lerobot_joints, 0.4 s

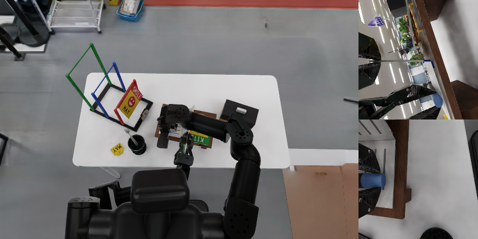R joints -80 -19 98 -83 26 -13 72, 465 -4 100, 14 -2 -99, 13 99 0, 24. L joints -19 14 -75 -106 -166 -24 -66, 419 -104 176, 98 -15 -10, 17 93 31, 3. Camera 35 -48 1315, 37 -1 -93, 2 -100 2
{"right_j1.pos": -79.8, "right_j2.pos": -19.3, "right_j3.pos": 97.7, "right_j4.pos": -82.8, "right_j5.pos": 25.8, "right_j6.pos": -13.3, "right_j7.pos": 72.0, "right_grip.pos": 26, "left_j1.pos": -19.3, "left_j2.pos": 14.1, "left_j3.pos": -74.8, "left_j4.pos": -106.0, "left_j5.pos": -165.7, "left_j6.pos": -24.3, "left_j7.pos": -66.2, "left_grip.pos": 4}

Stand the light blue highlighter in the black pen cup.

{"right_j1.pos": -84.0, "right_j2.pos": -23.5, "right_j3.pos": 93.5, "right_j4.pos": -89.3, "right_j5.pos": 19.9, "right_j6.pos": -12.3, "right_j7.pos": 77.7, "right_grip.pos": 15, "left_j1.pos": -22.8, "left_j2.pos": 15.0, "left_j3.pos": -77.9, "left_j4.pos": -105.6, "left_j5.pos": -161.9, "left_j6.pos": -23.0, "left_j7.pos": -69.4, "left_grip.pos": 0}
